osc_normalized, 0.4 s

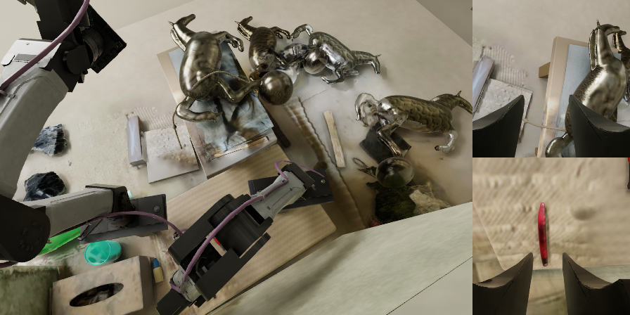R -197 50 80, 15 2 -99, 29 -96 2, 31. L 347 171 481, 84 10 -54, 35 -85 39, 47. Camera -165 -44 946, 37 -6 -93, -16 -99 0

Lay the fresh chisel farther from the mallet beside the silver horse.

[-0.018, 0.026, -0.113, -0.004, -0.009, -0.019, 0.28, 0.000, 0.000, 0.000, 0.000, 0.000, 0.000, -0.10]
